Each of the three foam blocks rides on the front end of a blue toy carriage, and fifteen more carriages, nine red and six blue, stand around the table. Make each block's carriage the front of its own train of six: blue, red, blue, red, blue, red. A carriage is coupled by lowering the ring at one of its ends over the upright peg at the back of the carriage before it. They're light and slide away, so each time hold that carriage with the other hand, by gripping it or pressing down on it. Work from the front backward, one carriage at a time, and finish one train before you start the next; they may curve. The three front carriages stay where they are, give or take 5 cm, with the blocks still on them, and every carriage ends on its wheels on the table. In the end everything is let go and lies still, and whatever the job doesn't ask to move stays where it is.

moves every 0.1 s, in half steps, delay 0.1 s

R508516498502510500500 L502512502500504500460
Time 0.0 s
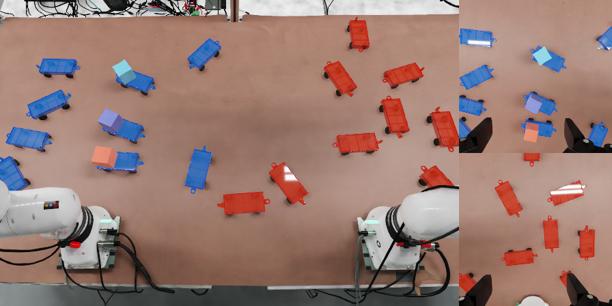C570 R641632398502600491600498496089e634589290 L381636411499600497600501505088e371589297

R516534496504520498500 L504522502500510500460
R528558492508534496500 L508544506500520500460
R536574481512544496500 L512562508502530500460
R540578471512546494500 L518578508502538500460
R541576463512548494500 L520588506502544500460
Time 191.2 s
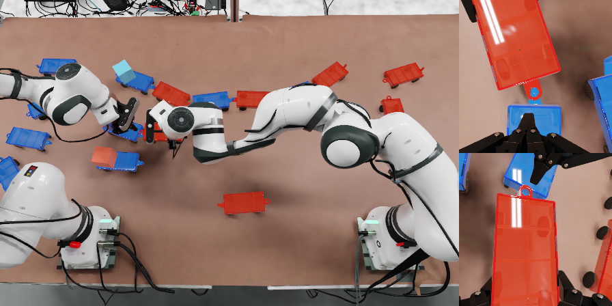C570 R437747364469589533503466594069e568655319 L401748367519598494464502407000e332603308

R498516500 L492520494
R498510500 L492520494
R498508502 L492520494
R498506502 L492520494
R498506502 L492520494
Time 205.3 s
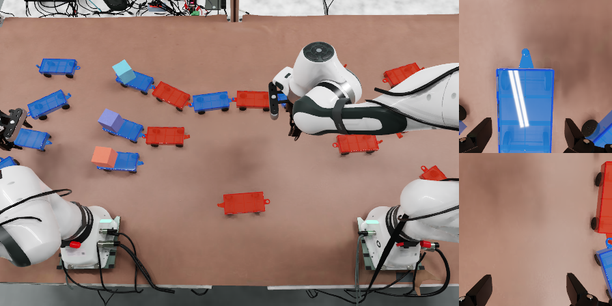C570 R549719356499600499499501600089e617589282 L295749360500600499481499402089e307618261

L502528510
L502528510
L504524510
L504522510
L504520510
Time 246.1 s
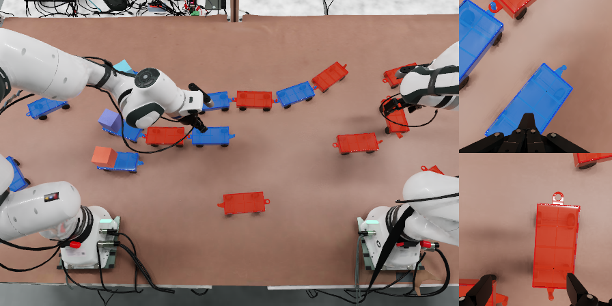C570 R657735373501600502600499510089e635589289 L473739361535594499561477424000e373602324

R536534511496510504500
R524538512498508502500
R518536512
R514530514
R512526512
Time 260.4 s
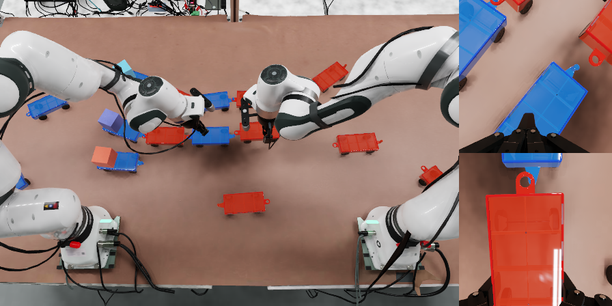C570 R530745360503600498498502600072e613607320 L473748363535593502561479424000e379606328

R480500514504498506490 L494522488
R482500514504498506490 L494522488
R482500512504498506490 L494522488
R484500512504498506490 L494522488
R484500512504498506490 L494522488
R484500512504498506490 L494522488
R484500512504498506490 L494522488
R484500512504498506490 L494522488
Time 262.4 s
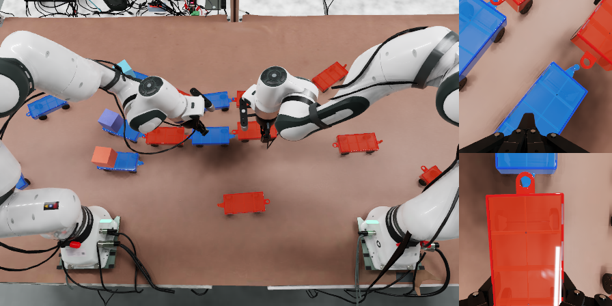C570 R528748362500600500497500600072e612609323 L473748363535593502561479424000e379606328

R498522498 L494522488
R498514498 L494522488
R498510500 L494522488
R498506502 L494522488
R498506502 L494522488
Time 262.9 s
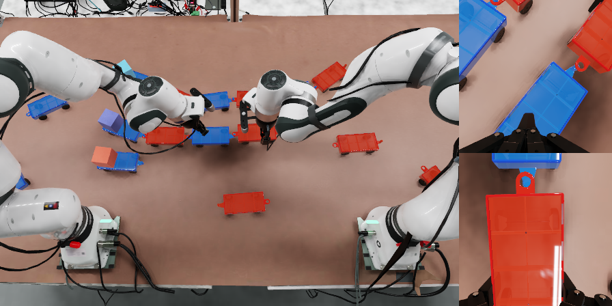C570 R528751361500600500497500600072e612611325 L473748363535593502561479424000e379606328

R498506502 L494522488
R498506500 L494522488
R498506500 L494522488
R500506500 L494522488
R500504500 L494522488
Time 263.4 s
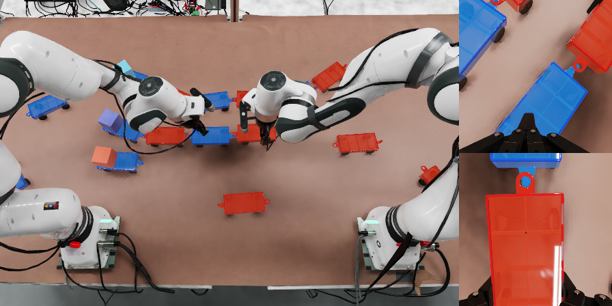C570 R528752361500600500497500600072e611611325 L473748363535593502561479424000e379606328

R500504500 L494522488
R498504500 L494522488
R498504500 L494522488
R498504500 L494522488
R500504502 L494522488
R500506502 L494522488
R500506502 L494522488
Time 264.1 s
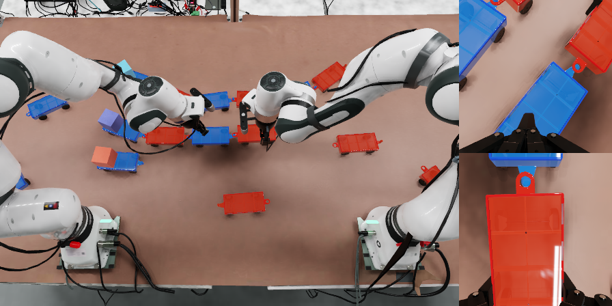C570 R528753361500600500497500600072e611612325 L473748363535593502561479424000e379606328

R500506500 L494522488
R498506500 L494522488
R498506500 L494522488
R498506500 L494522488
R500508500 L494522488
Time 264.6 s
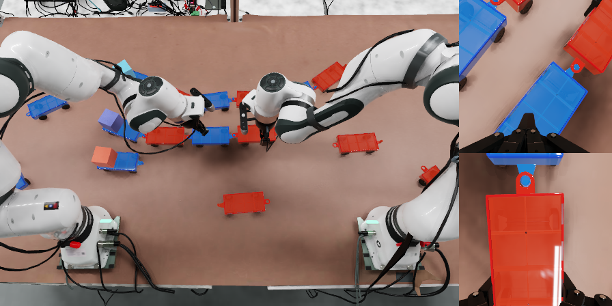C570 R528755361500600500497500600072e610613326 L473748363535593502561479424000e379606328

R500508500 L494522488
R500506500 L494522488
L494522488
L494522488
L494522488
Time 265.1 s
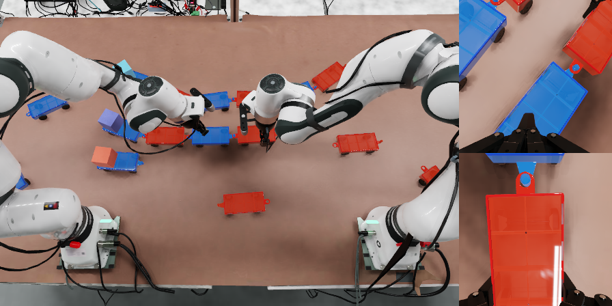C570 R528756361500600500497500600072e610613326 L473748363535593502561479424000e379606328

L494522488
L494522488
L494522488
L494522488
L494522488
L494522488
L494522488
L494522486
L494522488
R500498500500500500517 L494522488
R500498500500500500517 L494522486
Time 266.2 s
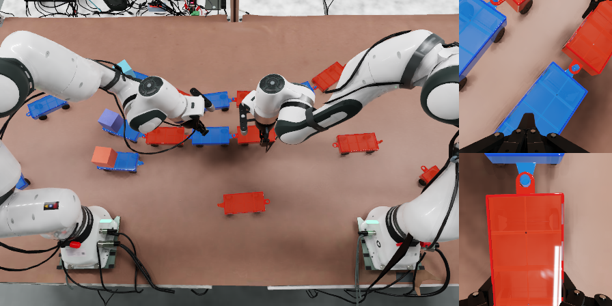C570 R528756361500600500497500600072e610613326 L473748363535593502561479424000e379606328

R500498500500500500517 L494522488
R502498500500500500514 L494522488
L494522486
L494522488
L494522488
L494522488
L494522486
L494522486
L494522488
R502486500 L492508490
R502472500 L490494492
R502442500 L486462496
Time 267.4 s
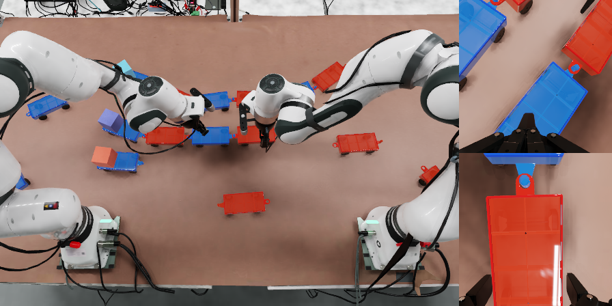C570 R527755362500600500497500600089e611612325 L473748363536593502561479424000e377605328

R502416498 L482432498
R534394493498496498500 L462396523498502504540
R568382489496492496500 L437374543500504508540
R598404486496488496500 L413392555502504510540
R616430482498486496500 L401420558504504514540
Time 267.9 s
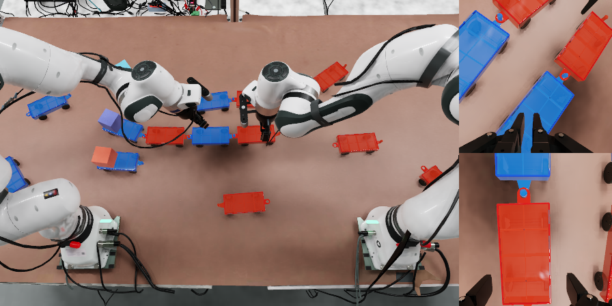C570 R528741363498600501496499600089e614606320 L472734367538593499560475425021e367603326

R620454478498486496500 L401448548502504514540
R594472476498488496500 L424470525500506514540
R586478479498488498500 L428476525500506514535
R582478479498488500500 L428480529500506514522
R590476482498486502500 L421480537498506512509
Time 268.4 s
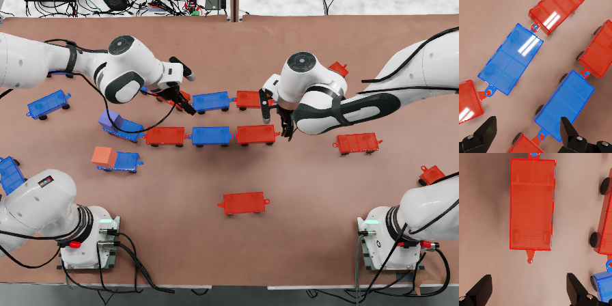C570 R546733362500600499489501599089e622596306 L457725379534594501561479424088e355601319

R578478487502488500500 L430482529498506510500
R584478491504488498500 L428486529498508510500
R586478489504488498500 L428488527496508510500
R594478488504486498500 L425490531496508510500
R582480493504488498500 L436490525496508506500
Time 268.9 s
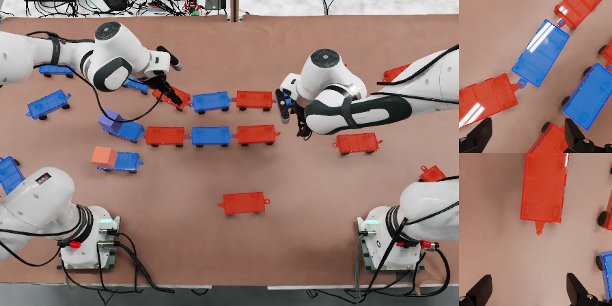C570 R558731361499600497483502599089e622591295 L445723388529596502561483423089e351600318

R586480495506488498500 L434492525496508506500
R588478492506488498500 L428496527494508506500e486498488
R596478494504488498500 L421498531494508506500
R580478497504490498500 L434496523494508504500
R578476493504488498500 L434494521494508504500
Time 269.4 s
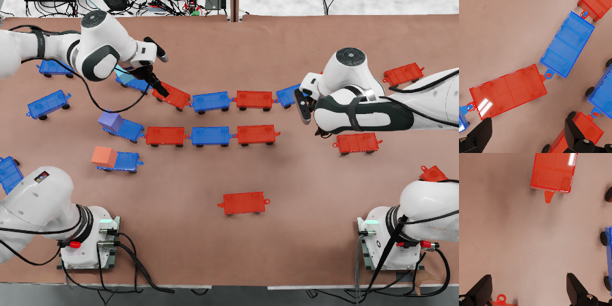C570 R575728361500600499477501597089e618589279 L430723398525597502561486422089e347601317

R576476485502486500500 L432494521494508504500
R584474483500486500500 L422492525494510506500
R570476483500488500500 L434492519496508504500
R572474483500488500500 L430492519496510504500
R572474481500488502500 L426492517496510506500
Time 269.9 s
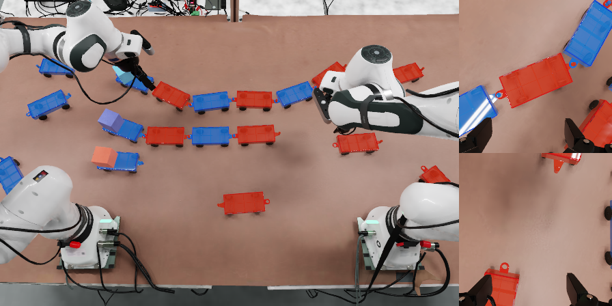C570 R589725361501600500471500596089e617588270 L417723405523597501560486422089e343603317

R580472479498486502500 L416494519496510506500
R564476481498488502500 L430492515496510506500
R556476481498488502500 L426492511498510506500
R546478481498490504500 L422492509498510506500
R548478479498488504500 L412492512498510508500
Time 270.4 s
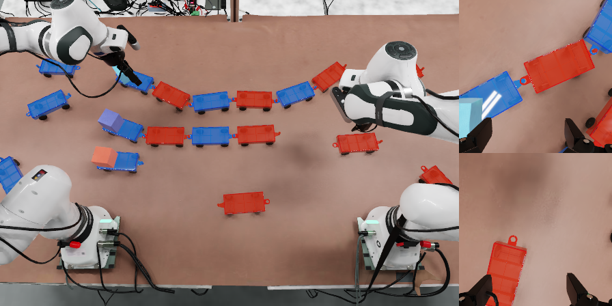C570 R603722361502600500466501594089e618589264 L404723411521598500560488421089e340604316

R538482481500490504500 L426490507498510506500
R530484481500492504500 L422490503498510506500
R522486480498492504500 L420490501496512506500
R520488480498492504500 L410490500496512508500
R514488482498492504500 L426490499496510506500e494492482
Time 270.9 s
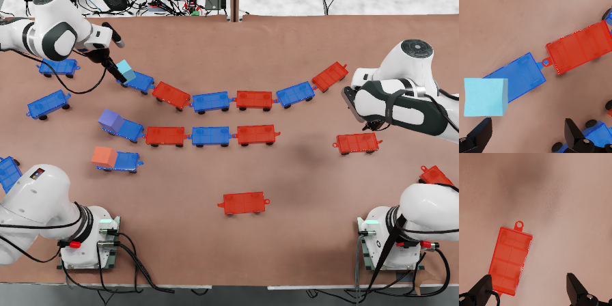C570 R609720360502600500463500593089e618589261 L390724414518598500559490420089e337604315

R508490484498494504500 L424490495498510506500
R502492484498494504500 L420490491498510506500
R498494484498496504500 L412488488498510508500
R498494484498496504500 L424486485496510508500
R498494484 L420486483496510508500
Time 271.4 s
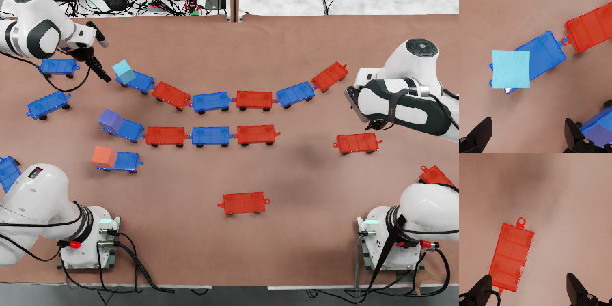C570 R611719360501600500462500593089e618589260 L374724416516599500558491419089e333605313

R498494484 L416484479498512508500
R498494484498496504500 L408484478498512510500
R498494484498496504500 L422484477498510508500
R496494486 L420484473496510508500
R498496490 L417484469496510510500
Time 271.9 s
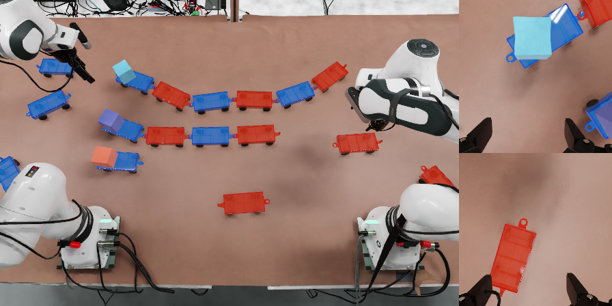C570 R611719359500600499461501592089e618589259 L358724415513599501556493418089e330605309

R498498494 L407484468496510510500
L423484469496510510500
L419484467496510510500
L417484463496510510500
L407482460496510512500e519474468
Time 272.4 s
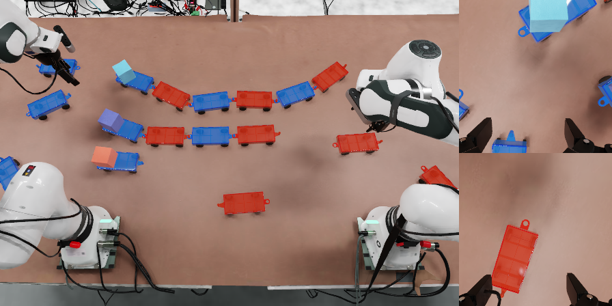C570 R611718358500600500461500592089e618590257 L345725413511599501555494417089e327605305

L421482463496510510500e524474472
L417484459496510512500
L417484457496510512500
L409484454496510514500
L423482457496508514500
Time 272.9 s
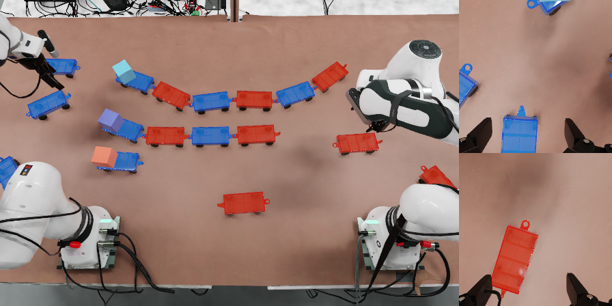C570 R610718358500600500461500592089e618590257 L328726409509600501554496416089e325605301

L421488457498508514500
L419492457498510512500
L411498456498510512500
L425496461498510512500
L431508463498508510500
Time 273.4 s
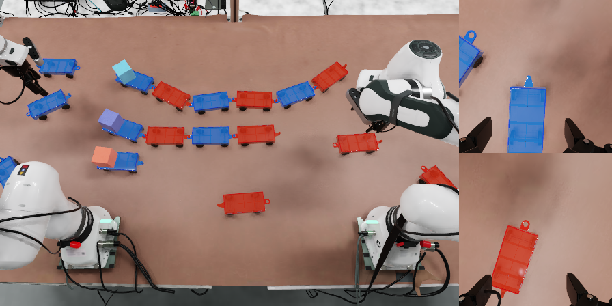C570 R610718358500600500461500592089e618590257 L315728404506600500553497415089e323605298

L435522467500508510500
L437530469500510508500
L454528475500510506500
L478536484500508502500
L496538492500508500500
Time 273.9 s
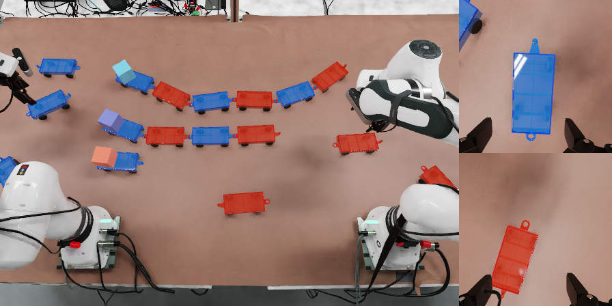C570 R610718358500600500461500592089e618590257 L301734398501600500552499415089e320607297

L504536498500508500500
L506530500500506500500
L504520502
L502506504
L500500504
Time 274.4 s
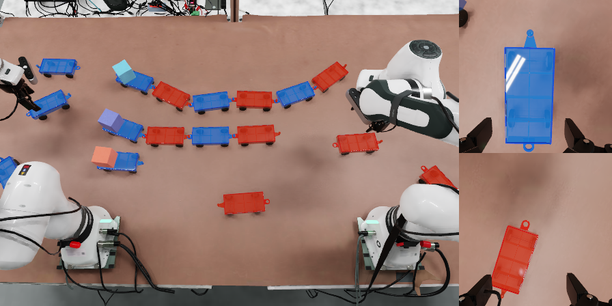C570 R610718358500600500461500592089e618590257 L301743397502600499550498413089e317610299

L498498504
L500500504
L500504504
L502504506
L502500506
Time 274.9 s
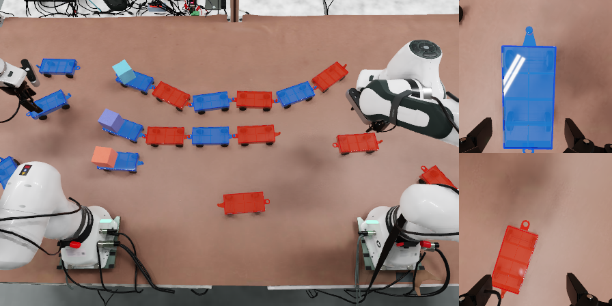C570 R610718358500600500461500592089e618590257 L301746397501600499550498413089e316612300

L500492506
L498488506
L498484506
L498484504
L500484504
L500484504
L500484504
L500484504
L500484502
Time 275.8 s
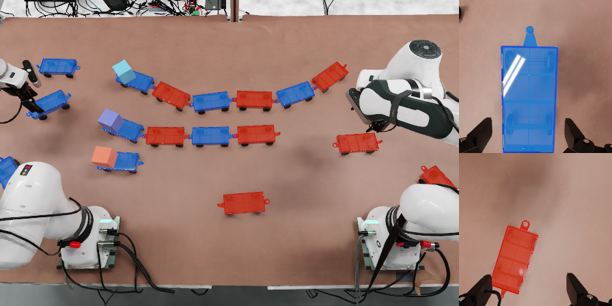C570 R610718358500600500461500592089e618590257 L301747398502600499550499413089e315613301

L500486500
L500486498
L500488496
L500488496
L500488496
L502488496
L502488496
L500488496
L500490494
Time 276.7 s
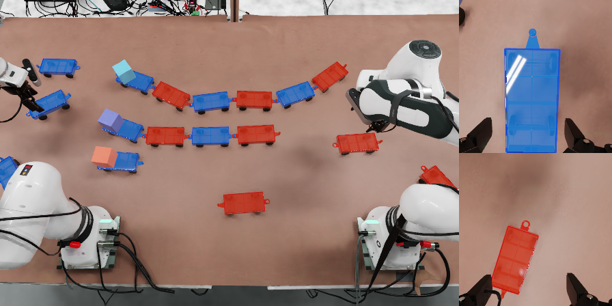C570 R610719358500600499461500592089e618590257 L301746399501600500549499413089e315613301

L498490494
L498490492
L498502492
L498514490
L498520490
L500524490
L504528492
L506530494
L506536496
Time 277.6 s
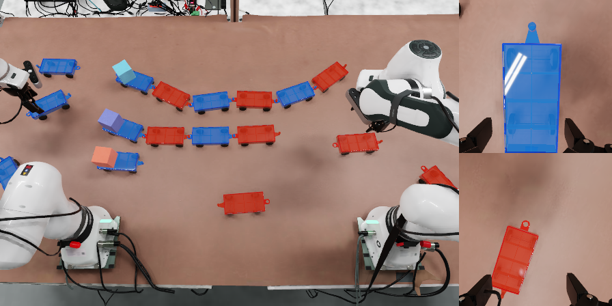C570 R610719358500600500461500592089e618590257 L300749398500600499549500413089e315614302

L506538496
L506542498
L506544500
L504538500
L502530502
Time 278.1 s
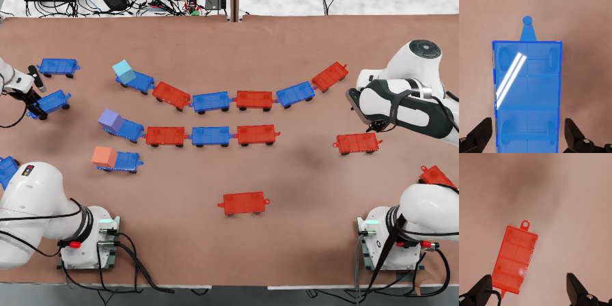C570 R610718358500600500461500592089e618589257 L301755397500600499549499413089e313616303

L500518504
L498510504
L498506504502500500460
L498506502502500500460
L500506502500500500460
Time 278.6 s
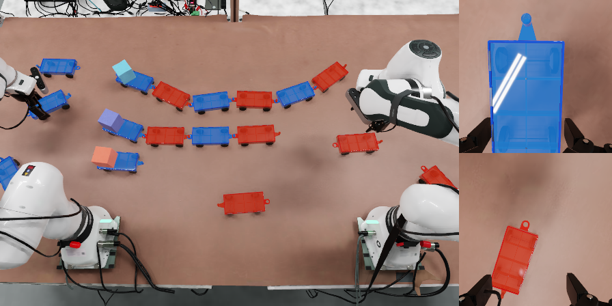C570 R610719358500600500461500592089e618589257 L300757397500600500549500413080e312618304

L502506500500500500460
L502506500500500500460
L502506498500500500460
L502506498
L502506498
L502508498
L502508498
L502486498
L502466500
L504434500
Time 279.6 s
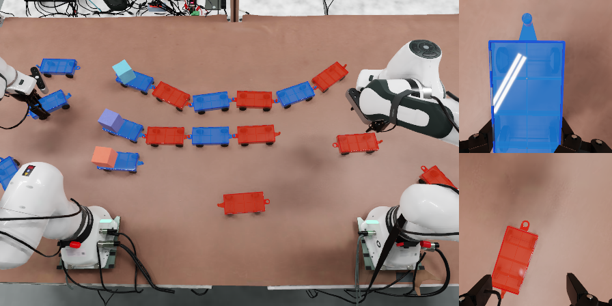C570 R610719358500600500461500592089e618589257 L300757398500600500549500413072e312617304

L506404498
L522368490
L540346479
L576352473492502500490
L605370466492504502490
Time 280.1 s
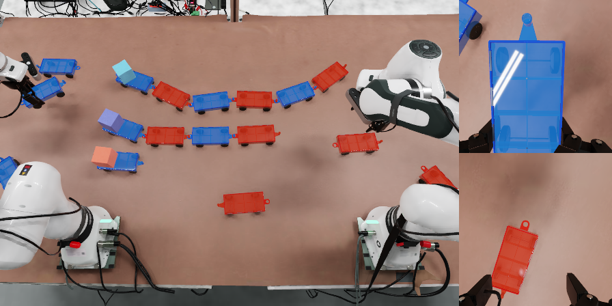C570 R610719358500600500461500592089e618589257 L305736404501600504550503414072e318610300

L585418459490504502490e604418478
L551458453490504502490e578442487
L517486454490502502490
L503496462492502498490
L501498470494502496490
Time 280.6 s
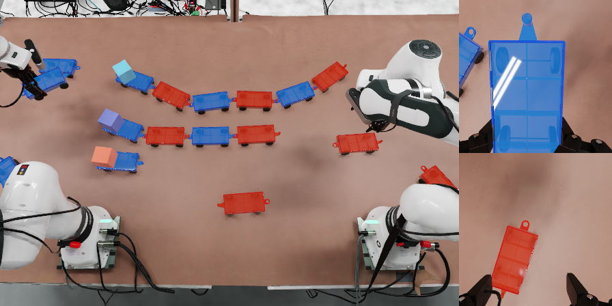C570 R610719358500600500461500592089e618589257 L315726403498600502549503413072e329601297

L502498472494502494490
L502498474494502494490
L504496474494502494490
L504496476494502496490
L506496476494502496490
L506496476494502496490
L506496476494502496490
L506496476494502496490
L506496476494502496490
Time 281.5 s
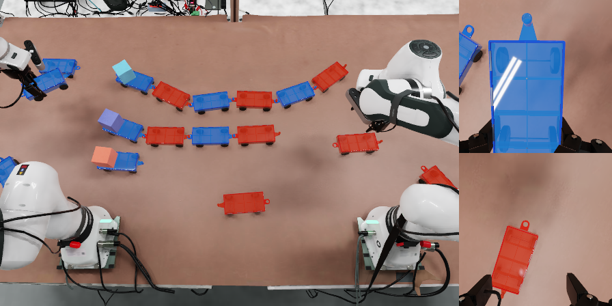C570 R610719358500600500461500592089e618589257 L315727402499600502549502413072e329600297

L504496478
L500494482
L498494488
L498494494
L502494498
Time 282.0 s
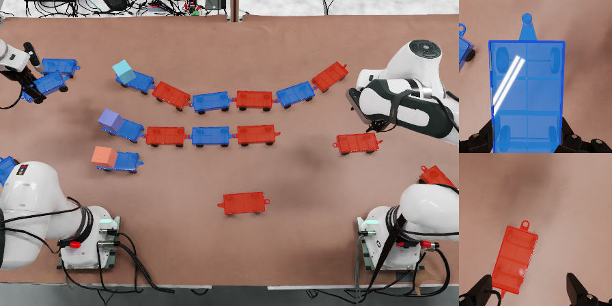C570 R610719358500600500461500592089e618589257 L315727399500600500549500413072e330600297

L502496498
L502496500
L502496500
L502496500
L502496500
L502496500
L502496500
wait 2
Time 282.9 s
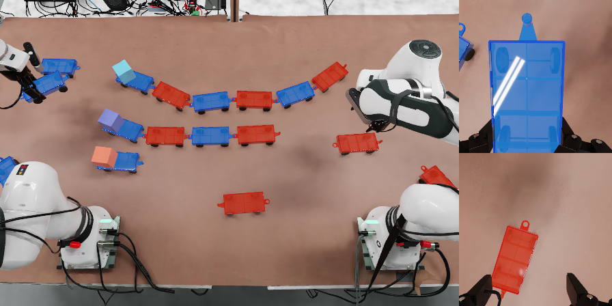C570 R610719358500600500461500592089e618589257 L315726399500600499549500413072e331599297

hold
hold
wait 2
L530494501
L558486505
L582480507
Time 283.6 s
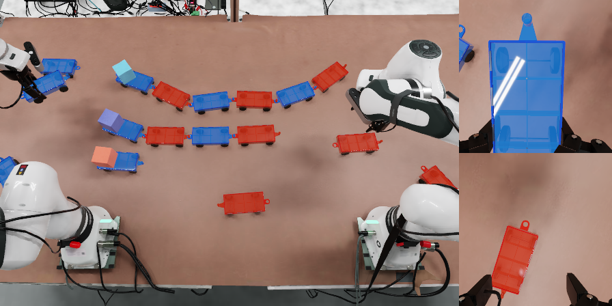C570 R610719358500600500461500592089e618589257 L319725399501600500548499412072e332598297

L568480505
L568484503500498504490
L570488503
L580492507
L564494509502496504490
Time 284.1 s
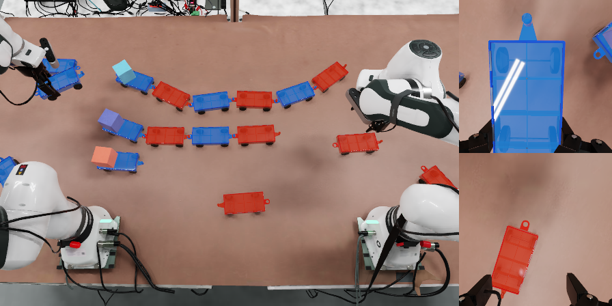C570 R610719358500600500461500592089e618589257 L333723400502600499546498411072e337596297

L568496511502496504490
L574496515504496504490
L586496519504494502490
L572496521506494504490
L574496521506496504490e540490515
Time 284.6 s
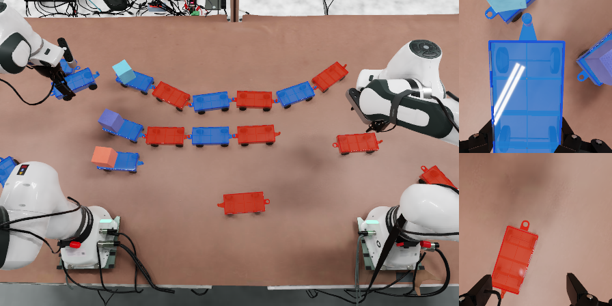C570 R610719358500600500461500592089e618589257 L347723399502600497545497411072e342594298

L578496521506496504490
L588494520506496504490
L572494523508496504490
L576494521508496502490
L578494521508496502490
